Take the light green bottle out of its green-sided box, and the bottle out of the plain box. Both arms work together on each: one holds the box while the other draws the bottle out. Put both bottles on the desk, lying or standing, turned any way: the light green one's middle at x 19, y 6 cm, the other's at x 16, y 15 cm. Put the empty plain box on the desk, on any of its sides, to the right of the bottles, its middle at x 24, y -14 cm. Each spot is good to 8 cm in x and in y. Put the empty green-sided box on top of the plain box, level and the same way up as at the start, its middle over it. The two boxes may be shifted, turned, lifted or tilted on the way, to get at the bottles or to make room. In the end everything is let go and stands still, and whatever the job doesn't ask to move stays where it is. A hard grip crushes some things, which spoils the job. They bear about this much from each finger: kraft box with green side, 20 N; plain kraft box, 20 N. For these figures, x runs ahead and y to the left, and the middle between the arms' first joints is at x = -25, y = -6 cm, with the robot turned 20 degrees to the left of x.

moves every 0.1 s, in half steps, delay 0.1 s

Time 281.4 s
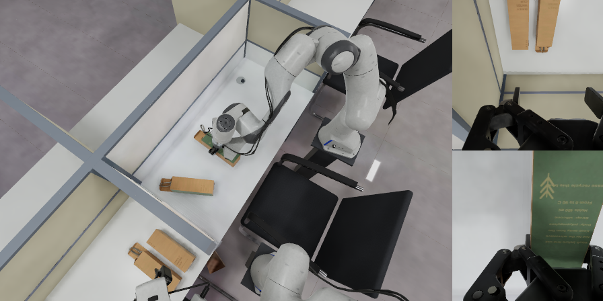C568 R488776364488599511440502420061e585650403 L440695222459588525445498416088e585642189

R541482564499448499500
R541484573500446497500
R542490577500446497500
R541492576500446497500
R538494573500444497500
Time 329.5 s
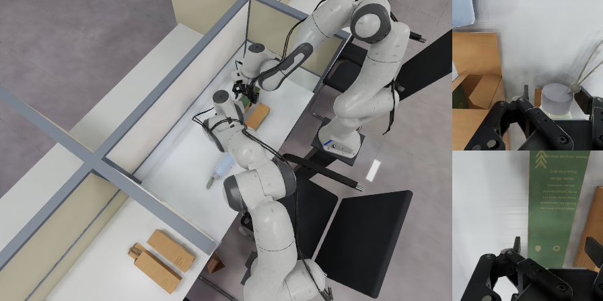C568 R521777429489598485583500444087e618640426 L503788401512598514418502557066e522670290

R484550493494504503500 L496504513506504500500
R484546493494504503500 L496504513506504500500
R486542492494504503500 L497504511506504500500
R486534492494504503500 L497504511506504500500
R484526493496504501500 L499504507
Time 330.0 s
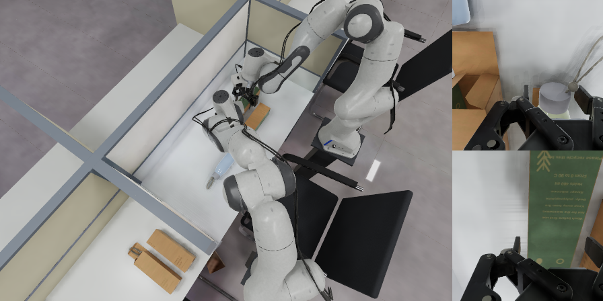C568 R521783429489598484583500444087e615643429 L502788402511598515418501557066e522671290

R484520493497504503500 L501502504
R484516493497504503500
R486514492497504503500
R487514493496504501500
R487514493496504501474 L501498499501498499460
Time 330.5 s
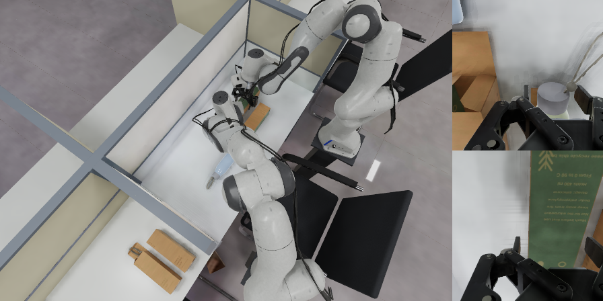C568 R521784429489598484583500443087e614644430 L502789403512598516419500558066e522671290

R489512495496504501474 L501500499500498500460
R491510495497502503476 L501500499500500500460
R494506497499502501486 L503500497499500499460
L503500497499500499460
L503500497499500499460
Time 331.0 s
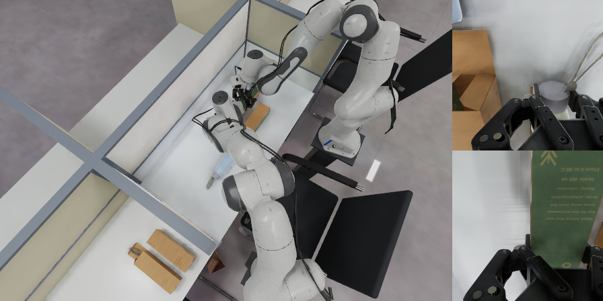C568 R519786428488598483582500442061e613645431 L502788403512598517419500558040e521671290

L503500497499500499460
L503500497499500499460
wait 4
R500500500 L503498497
R500498500 L503496497
R500492500 L501492496
R500488500 L501488496
R500484500 L494484489
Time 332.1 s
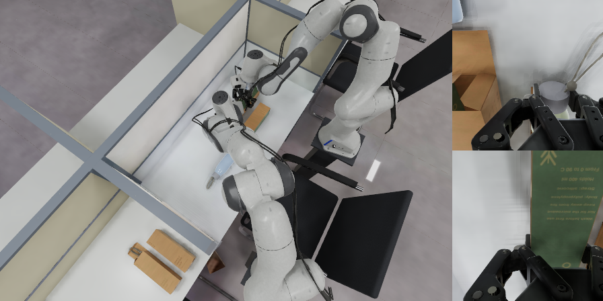C568 R519786428488598483581500442061e613645431 L502788403512598517419500558040e521671290

R500480500 L490480482
R500480500 L478480465
R501480499 L468480450
R504482499 L459480430
R504482499 L452480417
R507484498 L449480412
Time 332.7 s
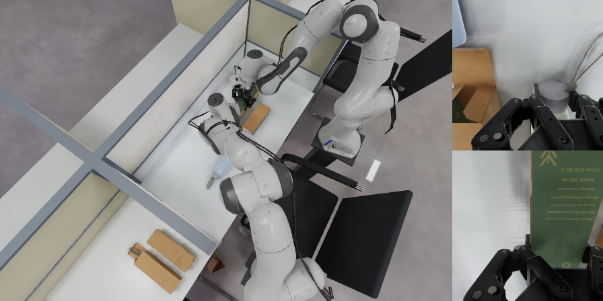C568 R519785428487598483581501442061e613645431 L497788398513598515419502558040e519669288

R507484498 L449480409
R507484498 L450480410
R510488501 L452480409506498503490
R513492501 L452478409506498503490
R513496501 L453476408506498503490
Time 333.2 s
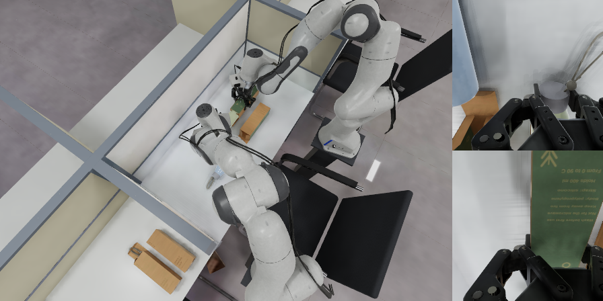C568 R518784428487598483581500441061e614645431 L486788384514598514419503558040e514661281

R511498500 L459474407
R508500500 L464472407504500504490
R506500500 L478474404504500504490
L488476403504500504490
L500482408506500503490
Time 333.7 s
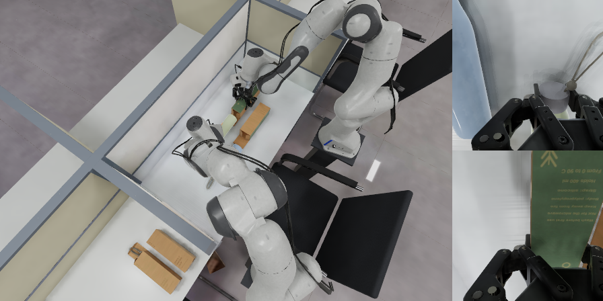C568 R519783428488598483581500442061e614644430 L479787369514598514419503558040e511654274

L504488415504498504490
R497498500 L506494433506498506490
R497496500 L503498450506498506490
R499478499 L502496469506500506490
R499460499 L498494482506500506490
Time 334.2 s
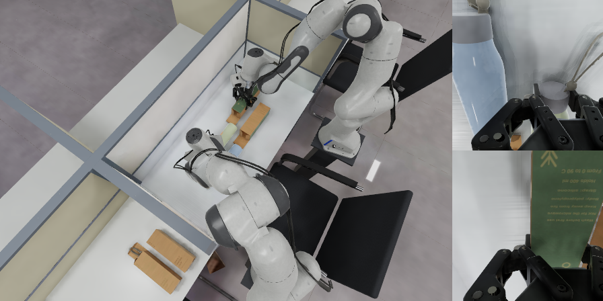C568 R519783428488598483581500442061e615643429 L479789358514598514419503558040e511649269

R499440501 L496490487504498504490
R501430504 L496490487
R504432504 L496490487
R506446506 L496490487
R507456504 L497490489
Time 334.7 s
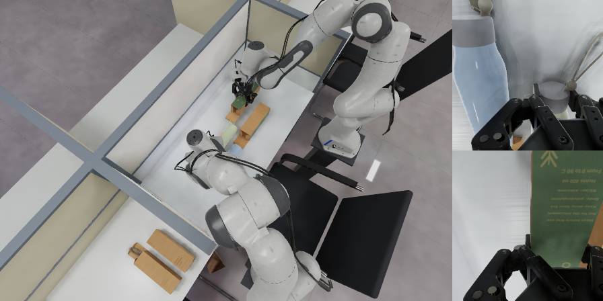C568 R519773428488598482581500442061e619639426 L480789357514598515419503559040e511649269

R504464504 L496490487
R501468504 L497490489
R500472506 L497490492
R499474507 L497490497
R499474507 L499492501
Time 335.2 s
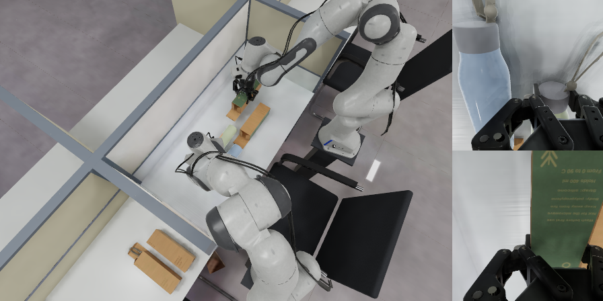C568 R520767427488598482582499442061e622636421 L479789355512598516418501558040e512648268

R497474509 L499496504
R497474509 L500500506
R497480509 L501504504
R496486507 L500504503
R496490507 L500504503
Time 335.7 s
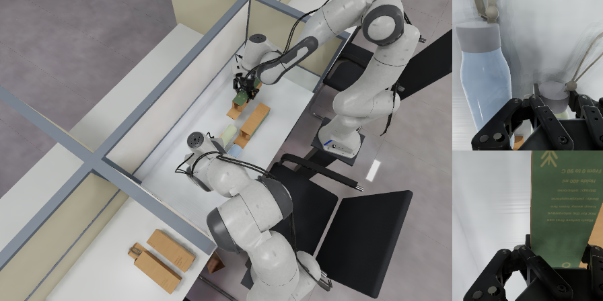C568 R520764427488598482582499442061e623634419 L479788355512598516418500558040e512647267

R496492507 L500504503
R495492509 L500504503
R495492509 L500504503
R493492507 L500504503
R494492506 L500504503
R493494504 L500504503
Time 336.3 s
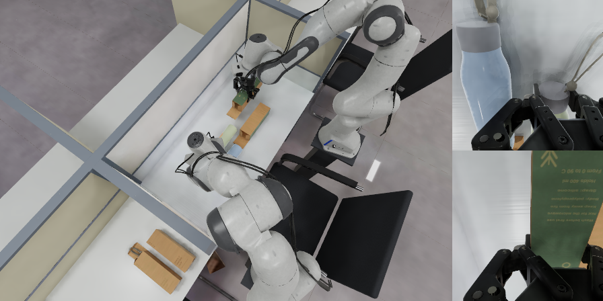C568 R520763428488598483581500442061e623634418 L479788355512598516418500558040e512647267

R494496503 L500504503
R494498503 L499504504
R496498501 L499502504
L499502504
L499500504
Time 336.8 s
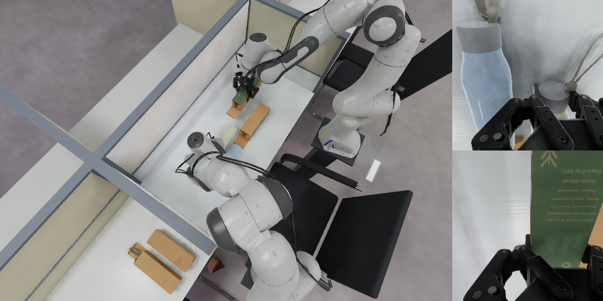C568 R520762428488598484581500442061e623633418 L479788355512598516418501558040e512647267

L499500504
L499500504
R503502489 L499500504500500500518
R505502477 L497500503500500500518
R516504452 L499500501500500500518
R528506430 L500500500500500500511
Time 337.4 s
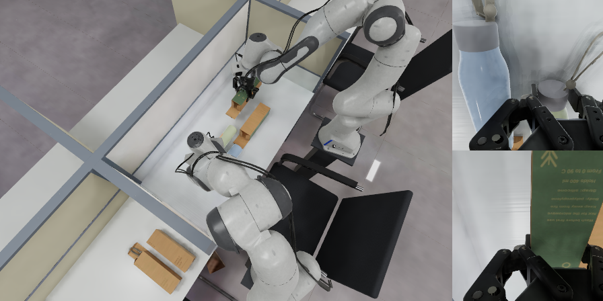C568 R519762427488598483581500442061e623633417 L479788356512598517418500558051e512647267

R539508416
R545510413
R545512427508500500500
R547514431510500498500 L501498499
R547516434511500500500 L501496499
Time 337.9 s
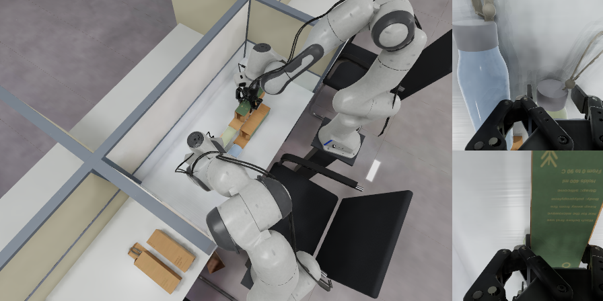C568 R523762409488597479582497443061e625630410 L479788356512598517418500558058e512648267

R537514447510500501500 L501494499
R532518456510502501500 L501474499
R523522461507504501500 L500454497
R512522473506506503500 L501426496
R504522484504506504500 L504402493
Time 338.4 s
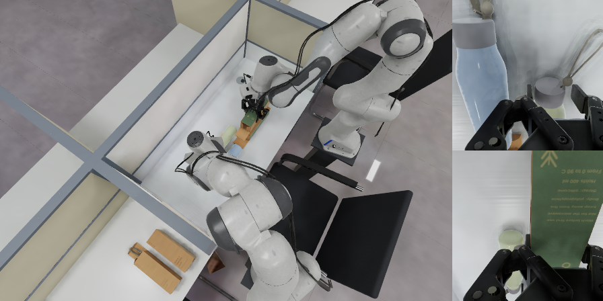C568 R531765397490598481583498445061e627627402 L478786357512598518418499558058e513647267

R496518493504506504500 L505402489
R492516500504504504500 L505404483
R489512503506502503500 L505418480
R489510506504502504500 L504432476496498499500
R489506506506500506500 L502444474493496499500
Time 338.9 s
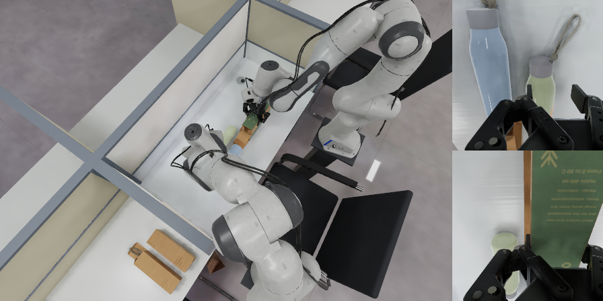C568 R532768395490598481582497443061e625627401 L479772359512597519420498559058e516641262

R489504506506500506500 L501454473493496499500
R489504506504500504500 L501460473493496499500
R490504504 L498464473494496500500
R492502503 L497466475494496500500
R494502503 L497468475494494500500
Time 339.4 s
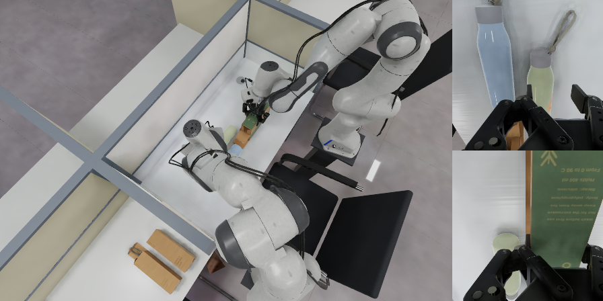C568 R531769396489598481582498443061e624628401 L479765359513597519420499560058e518638259

R494502503 L498468473493494499500
R494502503 L497474472493494499500
R494502503 L495478473493496502500
R496502504 L495480473493496502500
R496502504 L495484473493496502500
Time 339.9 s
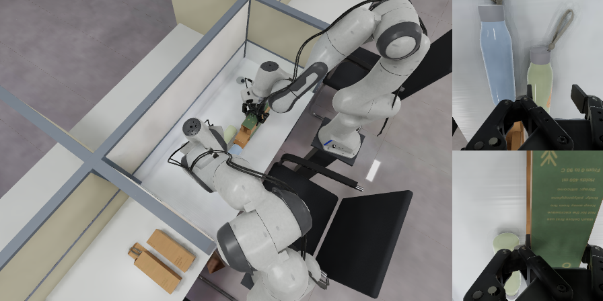C568 R531769395489598481582498443061e623628401 L480763359513597519420499560058e519637257

R496502504 L495486473493496502500
R496502504 L495488473493496502500
R497502503 L495488473492496500500
R497502503 L495488473492496500500
R497502503 L495488476493496502500
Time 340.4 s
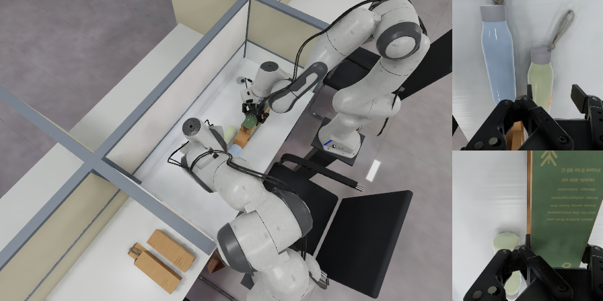C568 R531769395489598481582498443061e623628401 L480762358513597519419500559058e519637257

R497502503 L495490482
R497502503 L498496487
R499502504 L501502493
R499502504 L501504496
R500502503 L501504499
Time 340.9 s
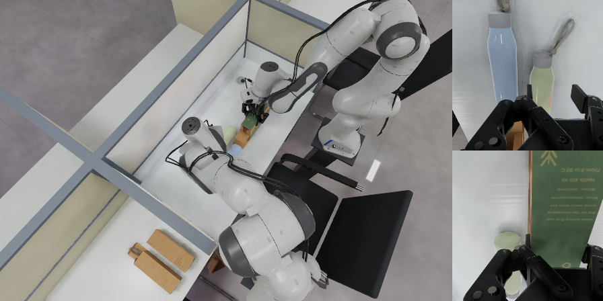C568 R531769396488598482582499443061e623628400 L479760356512598516418501558058e520636255

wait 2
L499500504
L499500504
L499500504
L499500504
L499500504
L499500504
L499500504
R501502501501502499526 L499500504
